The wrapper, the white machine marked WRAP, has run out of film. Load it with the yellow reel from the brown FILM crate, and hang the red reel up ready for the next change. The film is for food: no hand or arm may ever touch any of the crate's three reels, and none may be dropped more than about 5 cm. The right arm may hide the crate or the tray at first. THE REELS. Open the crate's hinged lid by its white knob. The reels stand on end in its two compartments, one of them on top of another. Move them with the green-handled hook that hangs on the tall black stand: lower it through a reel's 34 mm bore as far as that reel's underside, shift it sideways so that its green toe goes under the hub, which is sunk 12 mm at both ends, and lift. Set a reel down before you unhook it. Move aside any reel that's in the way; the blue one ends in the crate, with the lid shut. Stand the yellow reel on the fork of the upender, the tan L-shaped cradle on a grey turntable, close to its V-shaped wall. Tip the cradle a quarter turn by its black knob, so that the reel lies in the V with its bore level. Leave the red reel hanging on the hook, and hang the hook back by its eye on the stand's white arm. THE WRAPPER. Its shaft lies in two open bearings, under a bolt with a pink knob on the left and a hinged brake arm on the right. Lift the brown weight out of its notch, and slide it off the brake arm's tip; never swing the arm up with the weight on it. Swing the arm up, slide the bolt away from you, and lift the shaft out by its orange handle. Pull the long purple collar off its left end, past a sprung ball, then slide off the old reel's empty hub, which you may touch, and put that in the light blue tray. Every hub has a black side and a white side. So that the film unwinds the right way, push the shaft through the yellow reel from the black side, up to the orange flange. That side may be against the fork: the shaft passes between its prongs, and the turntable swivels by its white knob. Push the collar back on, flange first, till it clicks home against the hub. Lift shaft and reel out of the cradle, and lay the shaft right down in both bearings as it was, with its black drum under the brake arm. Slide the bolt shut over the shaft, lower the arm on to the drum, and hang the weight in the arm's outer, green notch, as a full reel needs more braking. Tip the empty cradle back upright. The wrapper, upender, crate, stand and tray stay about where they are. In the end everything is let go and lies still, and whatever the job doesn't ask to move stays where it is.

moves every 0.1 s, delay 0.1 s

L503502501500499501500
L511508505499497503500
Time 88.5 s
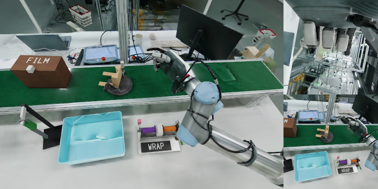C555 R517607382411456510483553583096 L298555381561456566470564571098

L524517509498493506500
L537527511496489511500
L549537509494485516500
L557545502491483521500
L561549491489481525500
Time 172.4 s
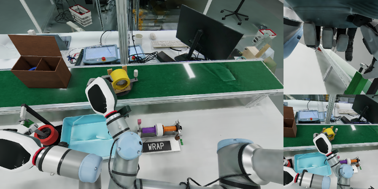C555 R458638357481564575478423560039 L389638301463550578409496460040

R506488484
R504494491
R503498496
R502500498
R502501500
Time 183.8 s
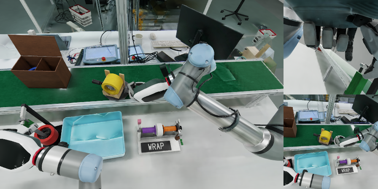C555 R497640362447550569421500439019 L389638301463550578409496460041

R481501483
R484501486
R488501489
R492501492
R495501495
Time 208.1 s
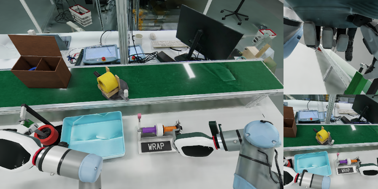C555 R559676309495583556400500492023 L389638301463550578409496460043

R501501500500500500482
R501498500
R501495501
R501493501
R500490500
R500492498
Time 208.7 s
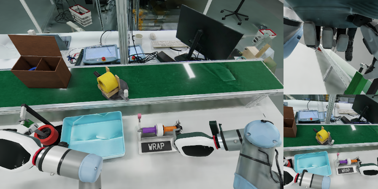C555 R560676309495583556400500492023 L389638301463550578409496460043

R499493496
R500496490
R500497485
R501499480
R501499477
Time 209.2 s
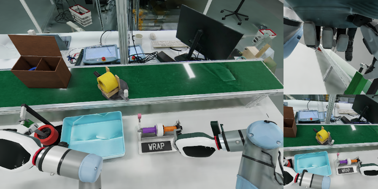C555 R560674307495583556400500492023 L389638301463550578409496460043

R501499478
R501499477
R501499476
R501499475
R501499474
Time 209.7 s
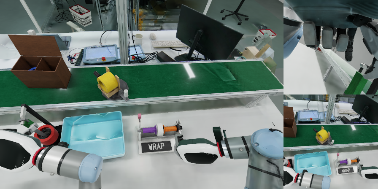C555 R560674301495583556400500492023 L389638301463550578409496460043

R500499477
R500501477
R500502477
R500502480
R500506480
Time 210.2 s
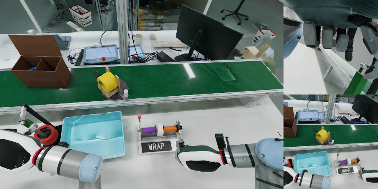C555 R561674294495583556400500492023 L389638301463550578409496460043

R500509481
R500511482
R500515485
R499518487
R499520489
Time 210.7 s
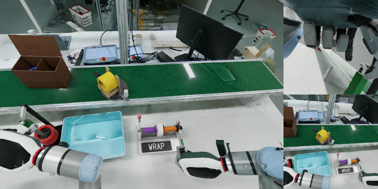C555 R561677289495583556400500492023 L389638301463550578409496460043

R500521491
R500521494
R500522496
R500523497
R499524498
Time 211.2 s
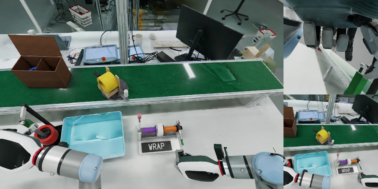C555 R561683287495583556400500492023 L389638301463550578409496460043

R499525499
R499525499
R499520499
R498516499
R498513499
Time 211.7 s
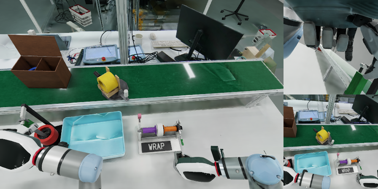C555 R562691287495583556400500492023 L389638301463550578409496460043

R498510499
R498508499
R498505499
R498503499
R498502499
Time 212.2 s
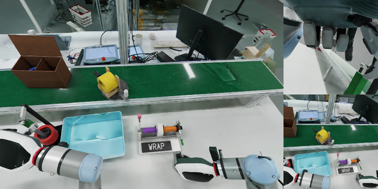C555 R562694287495583556400500492023 L389638301463550578409496460043

R498501499
R498500499500500500529
R499500499500500500529
R499499499500500500527
R500500500500500499507
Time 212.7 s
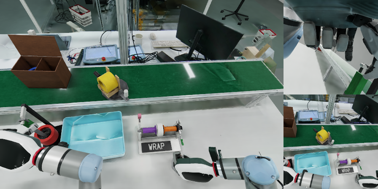C555 R561694287495583556400500492038 L389638301463550578409496460043

hold
hold
hold
R500493496
R501487492
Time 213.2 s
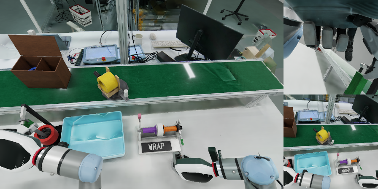C555 R561694286496583556400501492040 L389638301463550578409496460043

R501480487
R502475483
R506467491505501500500
R510461500511502500500
R509468504510502500500
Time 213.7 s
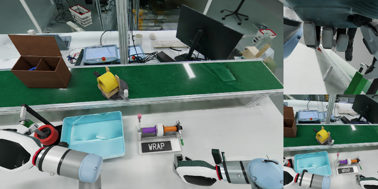C555 R561688283496582557400500492040 L389638301463550578409496460043

R508477505508502500500
R505487503505501500500
R503494502
R502498501
hold
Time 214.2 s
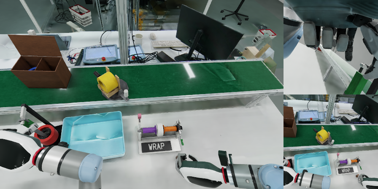C555 R563681284497578563400501494040 L389638301463550578409496460043

hold
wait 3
R498499502502500500500
R495497507508499502500
R491493514516498503500
R488488521525497504500
